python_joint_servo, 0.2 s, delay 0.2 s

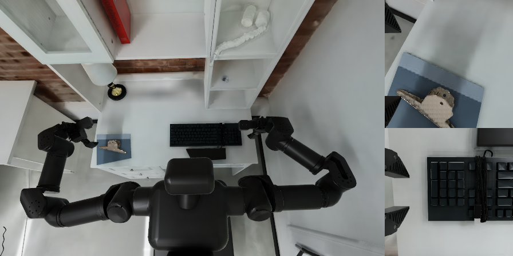R joints 31 -87 -20 -133 -6 43 64, 377 -356 74, 15 7 -99, 99 -1 15, 48. L joints 49 76 48 -99 3 21 -72, 374 564 73, 23 -7 -97, -89 -41 -18, 96. Camera 1 -21 1154, 35 0 -94, -3 -100 -1
right.servo_j([0.550, -1.526, -0.347, -2.327, -0.106, 0.745, 1.119])
right.gripper.move(0.048)
left.servo_j([0.851, 1.326, 0.843, -1.722, 0.047, 0.370, -1.253])
left.gripper.move(0.096)

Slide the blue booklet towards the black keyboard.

right.gripper.move(0.050)
left.servo_j([0.921, 1.375, 0.830, -1.622, -0.094, 0.148, -1.365])
left.gripper.move(0.091)
